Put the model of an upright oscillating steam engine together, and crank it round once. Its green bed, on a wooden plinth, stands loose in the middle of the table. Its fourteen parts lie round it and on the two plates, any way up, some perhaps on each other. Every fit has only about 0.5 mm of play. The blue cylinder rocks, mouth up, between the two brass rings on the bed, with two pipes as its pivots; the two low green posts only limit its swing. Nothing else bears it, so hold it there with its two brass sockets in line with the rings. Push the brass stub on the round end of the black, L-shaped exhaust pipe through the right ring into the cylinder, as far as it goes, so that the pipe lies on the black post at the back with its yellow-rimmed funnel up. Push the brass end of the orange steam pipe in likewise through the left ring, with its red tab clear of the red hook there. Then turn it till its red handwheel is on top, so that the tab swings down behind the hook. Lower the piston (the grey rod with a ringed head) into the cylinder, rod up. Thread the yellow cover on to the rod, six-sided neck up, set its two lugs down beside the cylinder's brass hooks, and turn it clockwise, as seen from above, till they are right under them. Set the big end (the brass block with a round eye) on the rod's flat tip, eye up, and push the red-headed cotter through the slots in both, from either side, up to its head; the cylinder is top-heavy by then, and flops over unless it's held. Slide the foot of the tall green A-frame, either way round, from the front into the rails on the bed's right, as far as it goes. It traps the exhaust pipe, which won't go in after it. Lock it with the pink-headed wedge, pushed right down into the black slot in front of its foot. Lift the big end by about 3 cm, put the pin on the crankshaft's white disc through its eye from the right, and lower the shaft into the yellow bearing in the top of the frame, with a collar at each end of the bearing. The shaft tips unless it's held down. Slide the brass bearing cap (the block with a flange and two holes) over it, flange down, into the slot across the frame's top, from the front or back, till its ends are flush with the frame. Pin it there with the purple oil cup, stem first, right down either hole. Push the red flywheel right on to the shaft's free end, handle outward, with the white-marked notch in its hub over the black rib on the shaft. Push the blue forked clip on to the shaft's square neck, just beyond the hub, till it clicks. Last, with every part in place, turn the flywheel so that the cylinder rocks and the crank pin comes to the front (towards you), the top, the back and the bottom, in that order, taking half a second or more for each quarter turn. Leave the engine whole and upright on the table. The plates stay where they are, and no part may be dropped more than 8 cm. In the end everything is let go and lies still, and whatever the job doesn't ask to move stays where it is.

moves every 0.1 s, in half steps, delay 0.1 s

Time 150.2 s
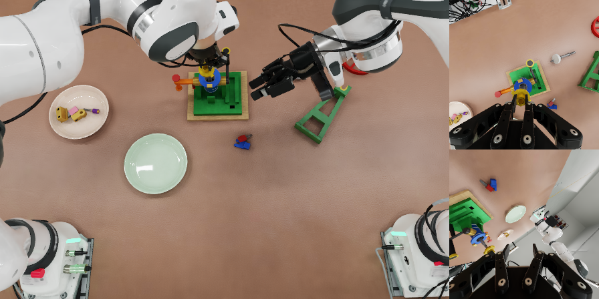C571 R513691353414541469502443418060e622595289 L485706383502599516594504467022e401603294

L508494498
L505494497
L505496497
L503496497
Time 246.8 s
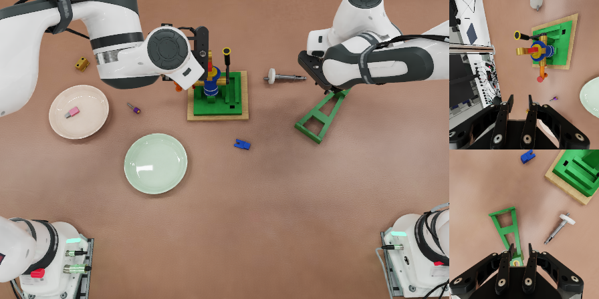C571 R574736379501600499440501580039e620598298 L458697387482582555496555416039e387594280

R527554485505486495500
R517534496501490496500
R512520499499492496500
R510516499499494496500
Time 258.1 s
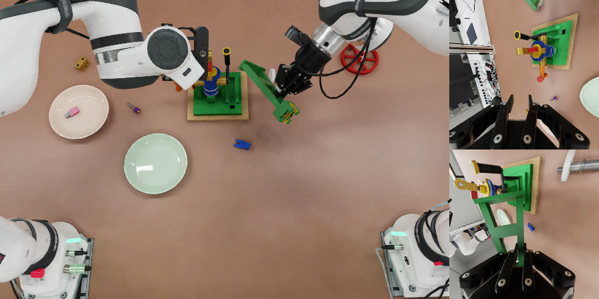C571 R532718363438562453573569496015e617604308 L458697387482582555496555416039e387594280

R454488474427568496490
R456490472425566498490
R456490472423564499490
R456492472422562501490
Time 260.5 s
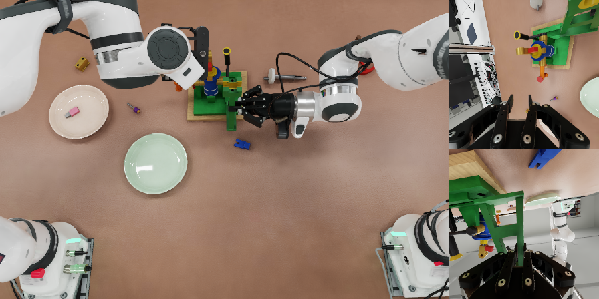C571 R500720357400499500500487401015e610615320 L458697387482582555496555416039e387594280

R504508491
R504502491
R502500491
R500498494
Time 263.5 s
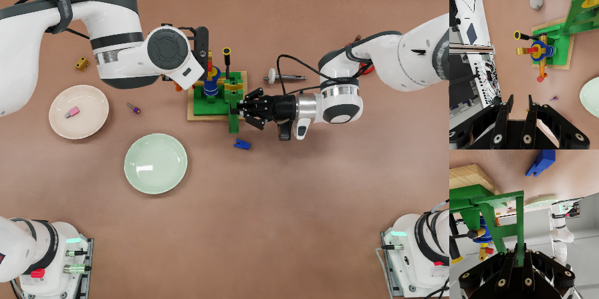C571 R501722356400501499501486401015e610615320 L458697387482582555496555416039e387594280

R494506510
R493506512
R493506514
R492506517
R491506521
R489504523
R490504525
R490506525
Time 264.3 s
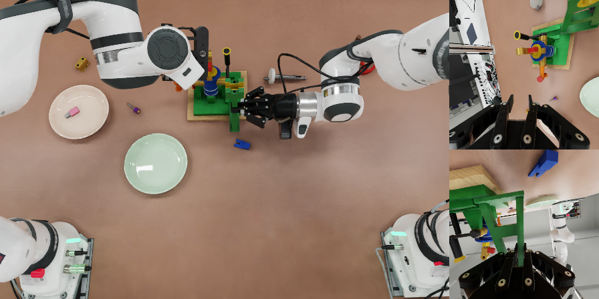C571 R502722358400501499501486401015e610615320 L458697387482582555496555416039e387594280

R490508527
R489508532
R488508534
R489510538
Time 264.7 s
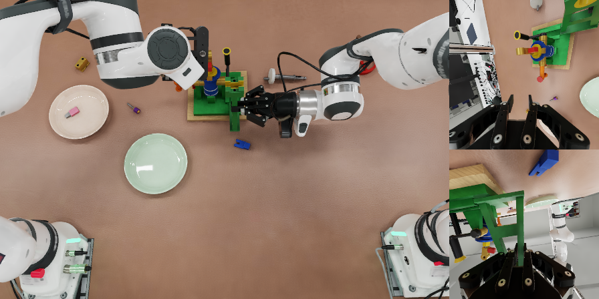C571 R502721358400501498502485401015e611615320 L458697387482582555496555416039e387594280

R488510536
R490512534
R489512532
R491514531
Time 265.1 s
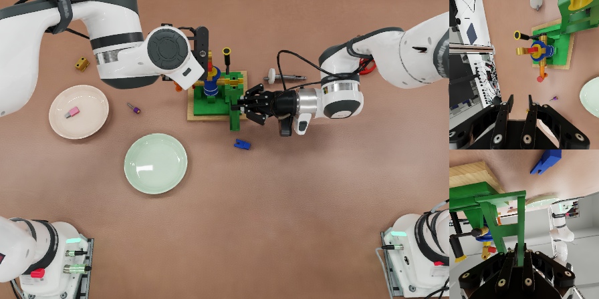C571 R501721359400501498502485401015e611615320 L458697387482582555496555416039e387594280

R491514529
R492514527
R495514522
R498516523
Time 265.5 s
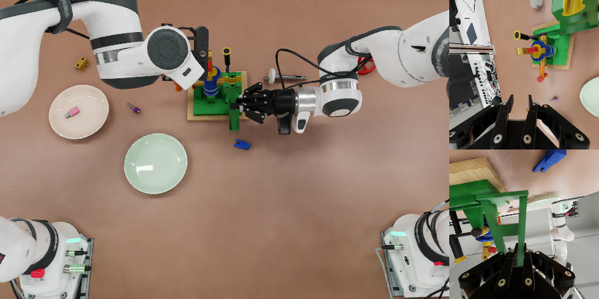C571 R501721360400501497503485401015e610615321 L458697387482582555496555416039e387594280

R498516523
R498516523
R498516523
R498516523
R498516523
R498516523
R498516523
R498516523
R498512517
R499510513
R500508506500502500490
R500504502
R501502496
R502500491500500500490
R502500491
R502500491
R502500491
R502500491
R502500491
R502500491
R502500491
R502500491
R502500491
R502500491
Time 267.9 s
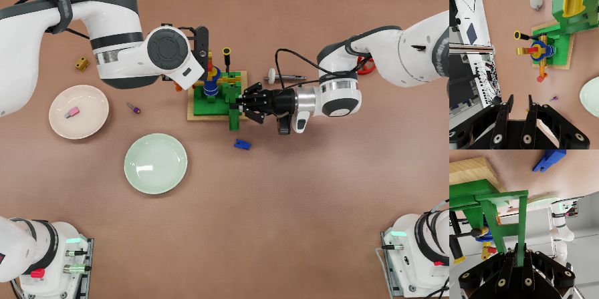C571 R500721360400501497503485401015e611616321 L458697387482582555496555416039e387594280

R502500493
R503498495
R501498498
hold
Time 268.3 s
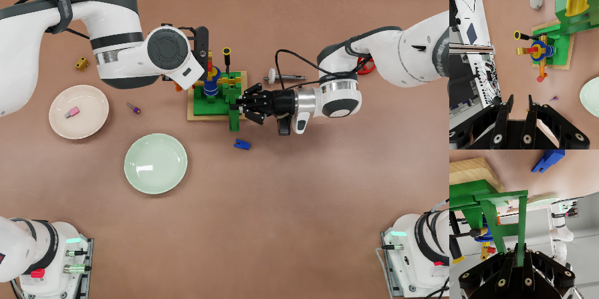C571 R500721359400501497503485401015e611616321 L458697387482582555496555416039e387594280

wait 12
R500500498502500501490
R499502496505502503490
R498506492507502504490
R498508492510502506490
R496508491510502506490
R494510493510502508490
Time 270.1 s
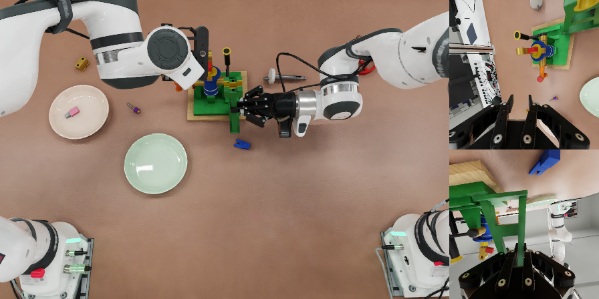C571 R501721357400500497503487401015e611615321 L458697387482582555496555416039e387594280

R493508498508502506490
R490506502505502505490
R489506507503502505490
R489506507503502505490
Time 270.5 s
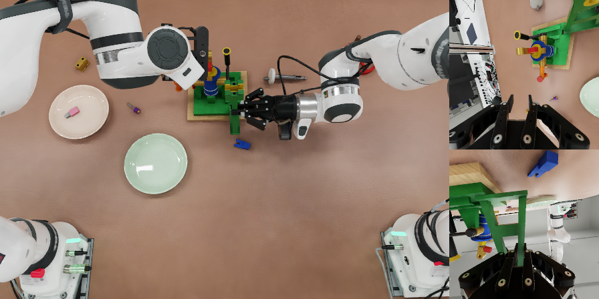C571 R502722356400499497504490401015e611616321 L458697387482582555496555416039e387594280

R489506507503502505490
R490506509503502505490
R490506509
R492504508
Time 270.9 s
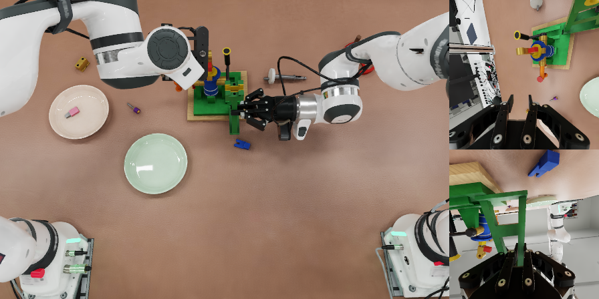C571 R501722356400498497503490401015e611616322 L458697387482582555496555416039e387594280

R492504508
R494504508
R495504505
R497504503
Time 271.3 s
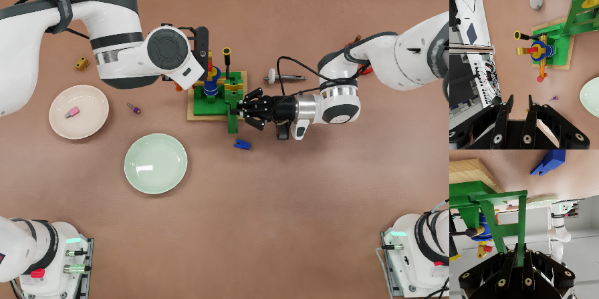C571 R501722357400496498503491400015e610617323 L458697387482582555496555416039e387594280

hold
R500504498
R501504498
R501504498
R501504498
R501504498
R501504498
R501504498
R501504498
R502504500
R500504502
R501504504
R501504506
R502504508
R502504508
R502504510
R501504512
R502504518
R503504522
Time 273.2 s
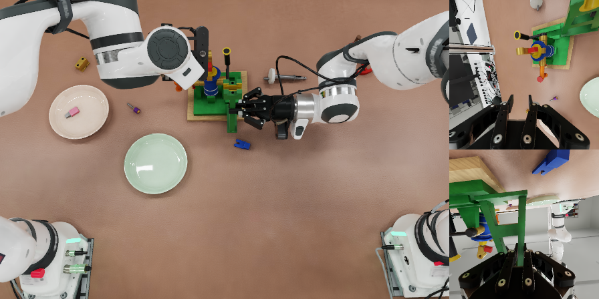C571 R500722357400496498503492400015e610618323 L458697387482582555496555416039e387594280

R502504524
R502504524
R502504524
R503504528
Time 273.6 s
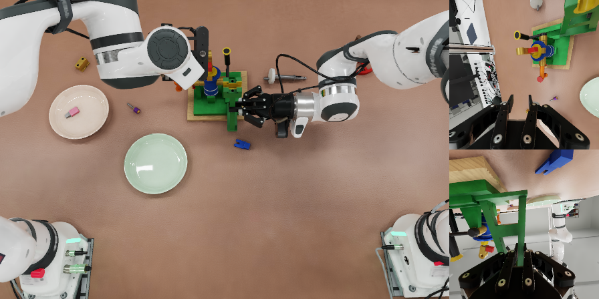C571 R500722358400496498502491400015e610618323 L458697387482582555496555416039e387594280

R502504532
R503506534
R503506534
R503506534
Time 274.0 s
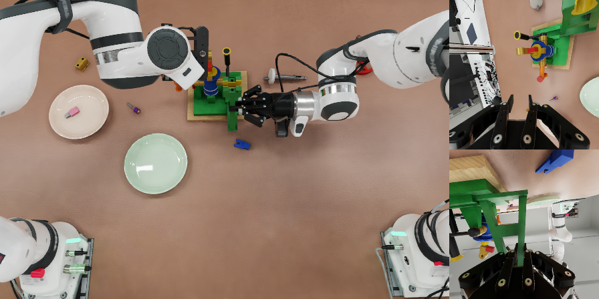C571 R500722359400496497503491400015e610618323 L458697387482582555496555416039e387594280

R502506532
R502506532
R502506532
R502506532
R502506532
R502506532
R502506532
R502506532
R502506532
R502506532
R502506532
R501506518
R500506508502502501490
R500506500
R500506500
R498506500
R500506508
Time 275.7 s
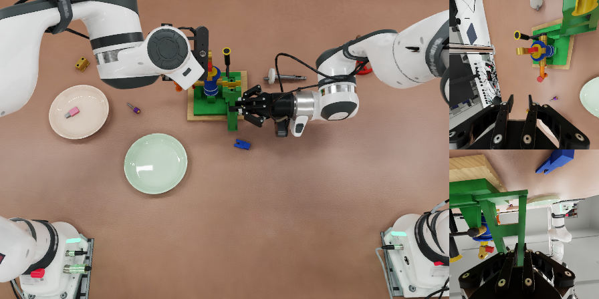C571 R500722358400497497504491400015e610618323 L458697387482582555496555416039e387594280

R502504516
R501504520
R503504526
R504504532
R503504536
R503504536
R505504536
R505506536
R505506536
R505506536
R505506536
R505506536
R505506536
R505506536
R505506536
R505506536
R505506536
R505506536
R503506520
R503506505501502504490
R503506503
R501506504
R501506504
R499506504
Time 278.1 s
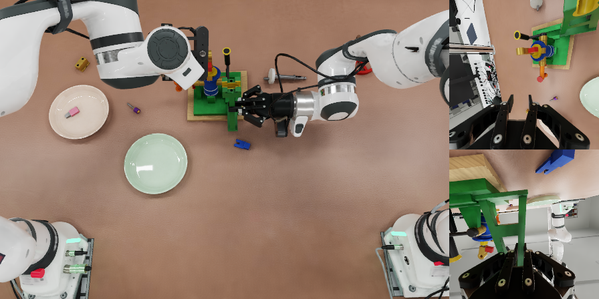C571 R500722358400496497504491400015e610618323 L458697387482582555496555416039e387594280

R499506504
R501506504
R501506504
R503506503
R503506505
R505504505
R506504507
R508504506
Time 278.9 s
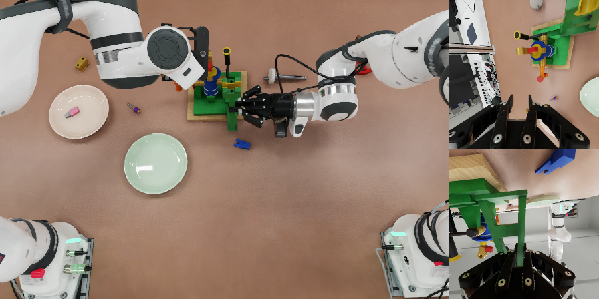C571 R500722358400495497504492400015e610619323 L458697387482582555496555416039e387594280

R508504506
R510504506
R510504506
R509504512
R507504519
R508504523
R505504528
R504504534
R504504538
R504504538
R504504538
R503504536
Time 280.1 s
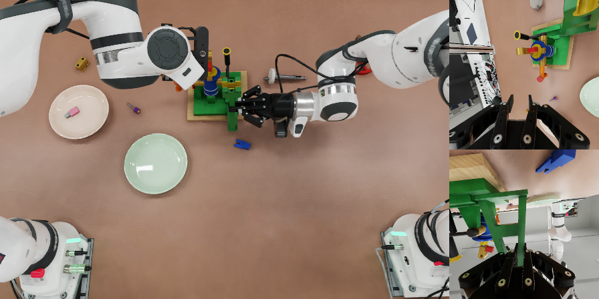C571 R500722358400495497504491400015e610619324 L458697387482582555496555416039e387594280

R503504536
R505504536
R505504536
R505504536
R505504536
R505504536
R505504536
R505504536
R505504536
R505504536
R503506520500502502490
R502506508
R503506503499502504490
R501506504
R499506504
R500506506
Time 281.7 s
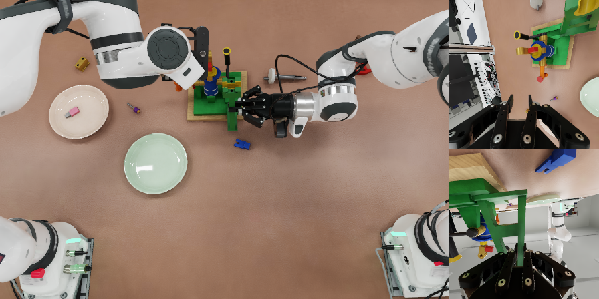C571 R500722358400494497504491400015e610619324 L458697387482582555496555416039e387594280

R500506506
R500506506
R501506506
R504506507
R504506507
R506506507
R506506507
R508506506
R508506506
R510506506
R510506506
R509506512
R507506519
R507506521
R505504528
R504504534
R504504538
R503504536
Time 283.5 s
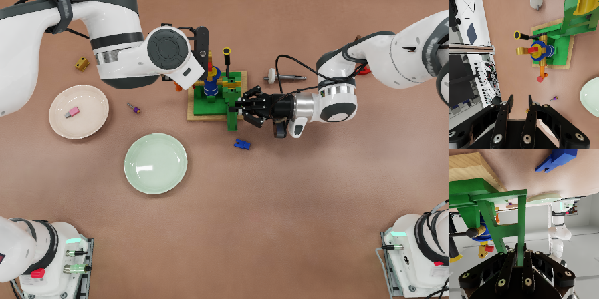C571 R500722358400493497504491401015e610620325 L458697387482582555496555416039e387594280

R503504536
R505504536
R505504536
R505504536
R505504536
R505504536
R505504536
R505504536
R505504536
R505504536
R505504536
R505504536
R503504530
R504504524
R502502518
R503502512
R503502512
R503502505
R502500500
hold
R502500493
R501500487500500500490
R501500487
R503500489
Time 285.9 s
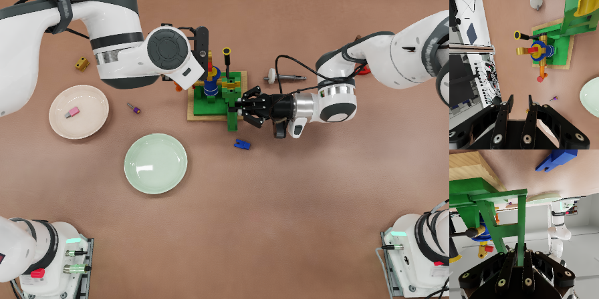C571 R499722358400492497504491400015e610620325 L458697387482582555496555416039e387594280

R504498491
R504498491
R504498491
R504498491
R504498491
R504498493
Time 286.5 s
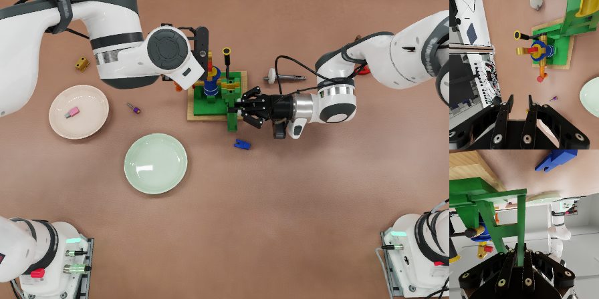C571 R499722358400492497504491400015e610620325 L458697387482582555496555416039e387594280

R504498493
R505498495
R503498497
R504498499
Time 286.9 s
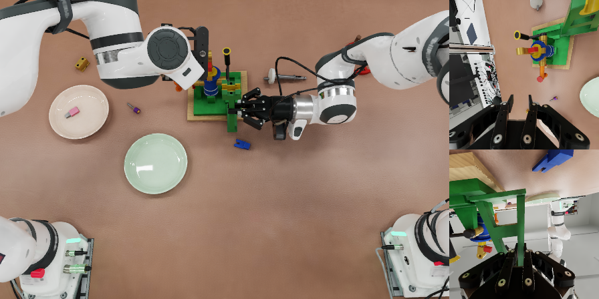C571 R499722357400492497504491401015e610620325 L458697387482582555496555416039e387594280

R504498499
R504498499
R504498499
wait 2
R500496502
R500496502
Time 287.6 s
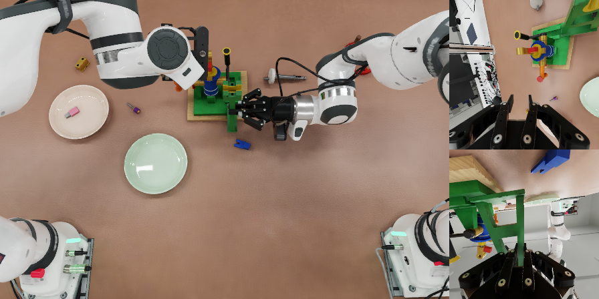C571 R500722356400492497504490401015e610620325 L458697387482582555496555416039e387594280

R499496502
R499496502
R499496502
R499496504
R499496504498500500490
R499498504
R500498506496500501490
R500498506
R501498506494500501490
R501500506
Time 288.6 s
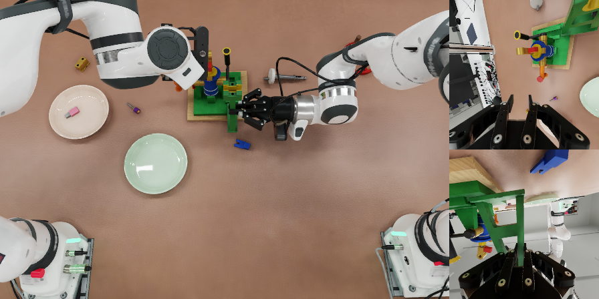C571 R500722357400493497504490401015e610620325 L458697387482582555496555416039e387594280

R501502506494500501490
R500502506
R500502506
R500502506
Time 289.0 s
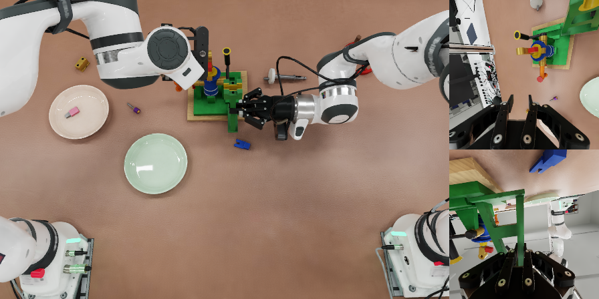C571 R500722357400493497504487401015e611619325 L458697387482582555496555416039e387594280

R500502506
R498502509
R499504511
R499504513
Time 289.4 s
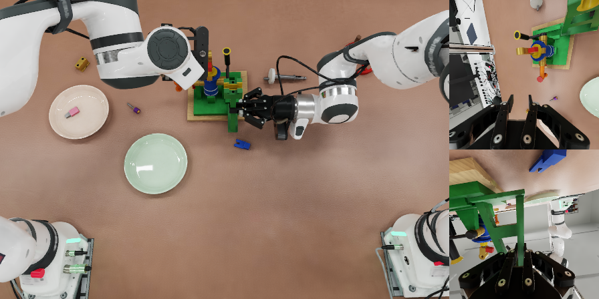C571 R500722358400493498503487401015e611619325 L458697387482582555496555416039e387594280

R498504515
R496504517
R497504519
R498504523
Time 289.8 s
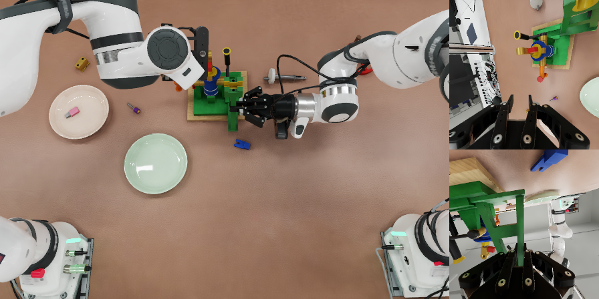C571 R501722358400493498503486401015e611619325 L458697387482582555496555416039e387594280

R496506526
R497506528
R497508530
R497508521
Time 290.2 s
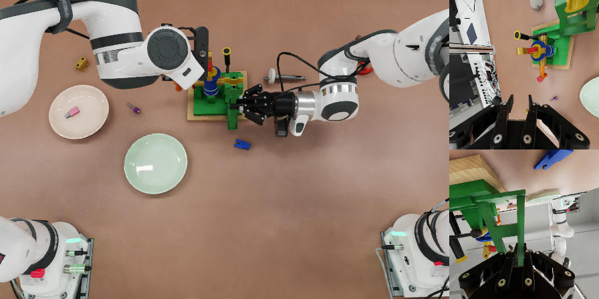C571 R501721360400493499503485401015e611619325 L458697387482582555496555416039e387594280

R496510517
R498510515
R497510513
R497510513
R497510513
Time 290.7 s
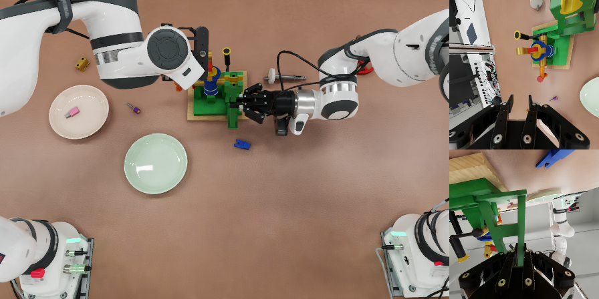C571 R501721361400493498503485401015e611620325 L458697387482582555496555416039e387594280

R497510513
R498510509
R498510500
R499508494
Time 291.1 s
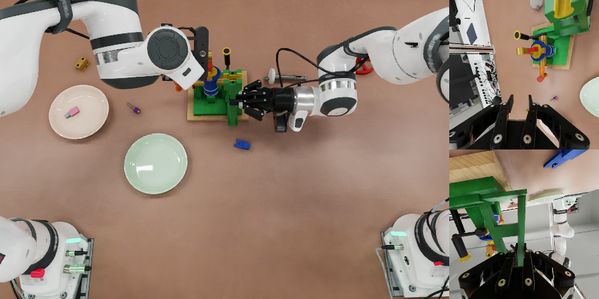C571 R500721364400492498503487401015e611621326 L458697387482582555496555416039e387594280

R500508492
R499508490
R499508490
R499506490
